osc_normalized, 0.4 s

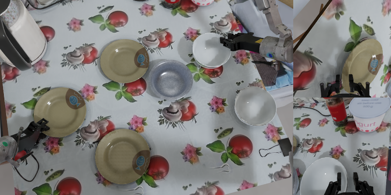R 550 -309 72, 67 40 -62, 33 -92 -23, 27. L 410 288 28, 39 -39 -83, 58 -60 55, 20. Camera 133 52 878, 34 -9 -94, -24 -97 0

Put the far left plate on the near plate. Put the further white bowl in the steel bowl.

[-0.001, 0.014, -0.058, -0.003, 0.004, 0.000, 1.00, 0.031, -0.030, -0.030, -0.003, 0.002, -0.001, 1.00]
